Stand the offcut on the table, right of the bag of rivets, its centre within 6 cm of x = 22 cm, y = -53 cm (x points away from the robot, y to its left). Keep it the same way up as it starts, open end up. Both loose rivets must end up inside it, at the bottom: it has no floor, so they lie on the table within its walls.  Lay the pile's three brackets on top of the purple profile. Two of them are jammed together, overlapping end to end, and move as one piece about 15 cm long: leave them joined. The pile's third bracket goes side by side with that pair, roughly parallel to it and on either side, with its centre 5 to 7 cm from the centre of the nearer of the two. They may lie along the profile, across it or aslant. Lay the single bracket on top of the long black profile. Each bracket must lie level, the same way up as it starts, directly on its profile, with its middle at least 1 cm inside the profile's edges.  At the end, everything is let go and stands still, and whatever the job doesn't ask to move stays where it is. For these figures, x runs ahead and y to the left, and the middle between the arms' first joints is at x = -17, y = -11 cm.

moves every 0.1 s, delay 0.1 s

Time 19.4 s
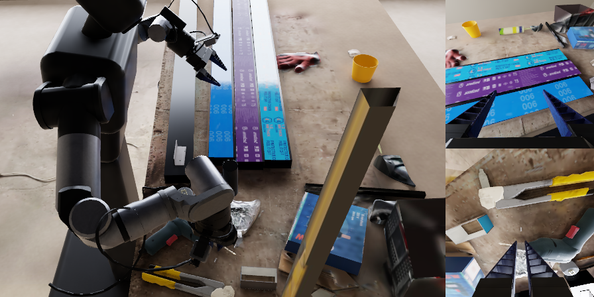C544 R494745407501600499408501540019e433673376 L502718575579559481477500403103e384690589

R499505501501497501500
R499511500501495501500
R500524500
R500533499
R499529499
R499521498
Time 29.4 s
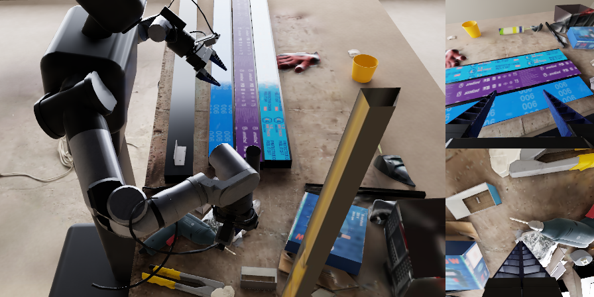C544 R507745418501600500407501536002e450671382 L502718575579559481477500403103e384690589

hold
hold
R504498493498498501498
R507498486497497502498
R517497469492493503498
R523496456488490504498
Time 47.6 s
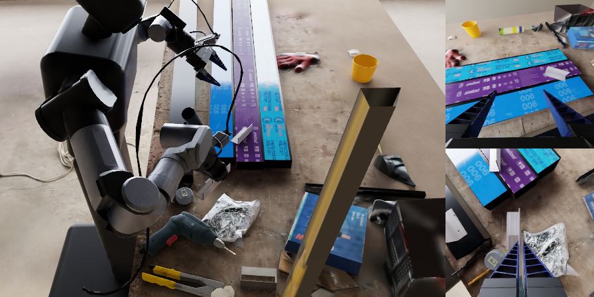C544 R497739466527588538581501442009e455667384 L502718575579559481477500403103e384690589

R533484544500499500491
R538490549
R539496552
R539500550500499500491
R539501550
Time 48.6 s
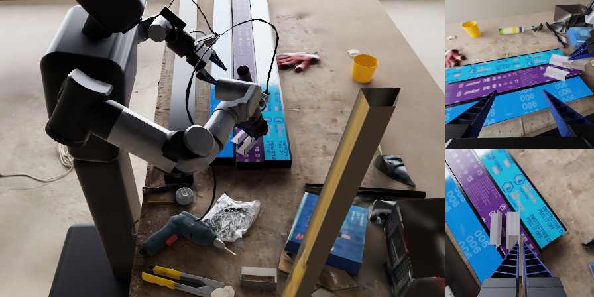C544 R529739511525588540583502445009e480674430 L502718575579559481477500403103e384690589

R502519496
R501513499
R502506499
R502503499
R501502498
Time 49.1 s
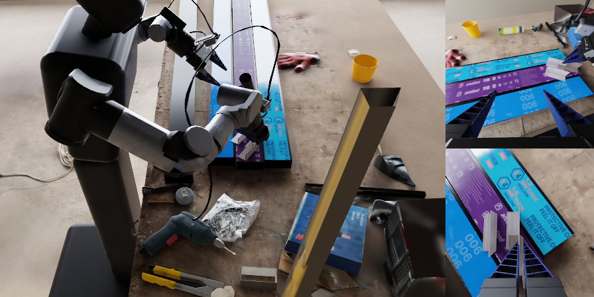C544 R530745512525588539583501444009e479676433 L502718575579559481477500403103e384690589

R501502498
R501502498
R501502498
R501502498
R501502498
R501502498
R501502498
R501502498
R501502498
R501502498
R501502498500500500517
R501502498500500500517
R500501498499500500514
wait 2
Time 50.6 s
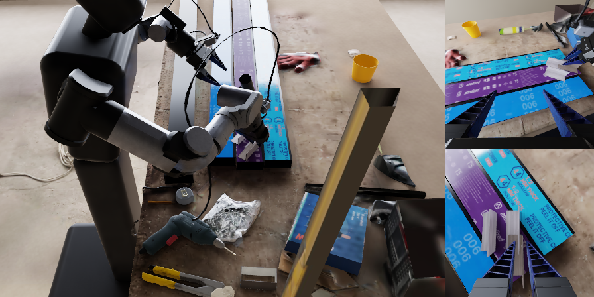C544 R530746511525589539583501444025e479676433 L502718575579559481477500403103e384690589

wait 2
R501494500
R501489500
R499474498
R497462496
R494458494
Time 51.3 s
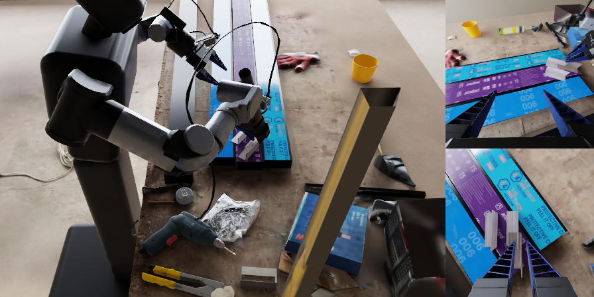C544 R530739510525589538583500444025e480674431 L502718575579559481477500403103e384690589

R491460491
R492472491
R495481495
R496492498
R498496500
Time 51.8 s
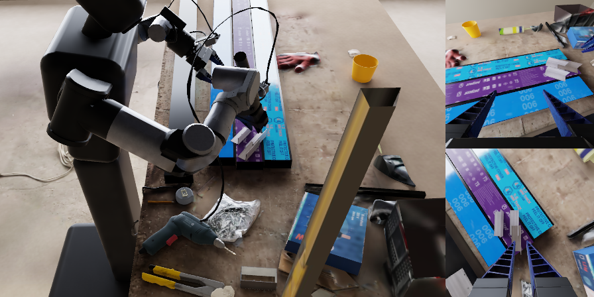C544 R527725506526589538583500444025e482668426 L502718575579559481477500403103e384690589

hold
hold
hold
hold
hold
hold
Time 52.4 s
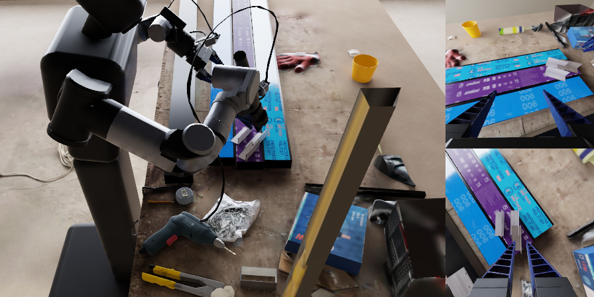C544 R527724506525589539583500444025e482668425 L502718575579559481477500403103e384690589

hold
hold
hold
hold
hold
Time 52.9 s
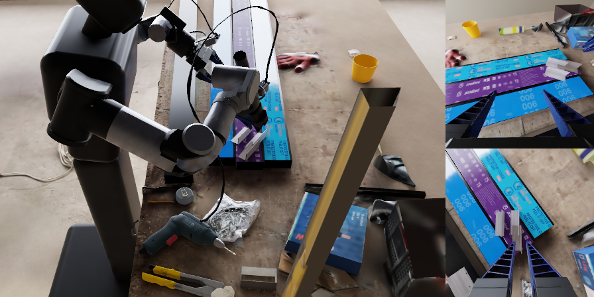C544 R527724506525589539583501444025e482668425 L502718575579559481477500403103e384690589

hold
hold
hold
hold
hold
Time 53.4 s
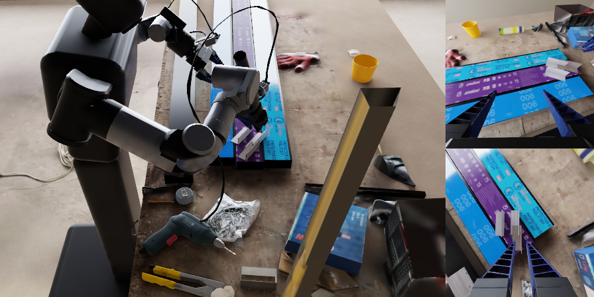C544 R527724506525589539583501444025e482668425 L502718575579559481477500403103e384690589

hold
hold
hold
hold
hold
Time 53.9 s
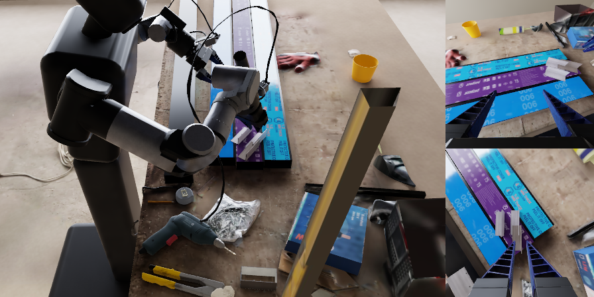C544 R527724506525589539583501444025e482668425 L502718575579559481477500403103e384690589

done
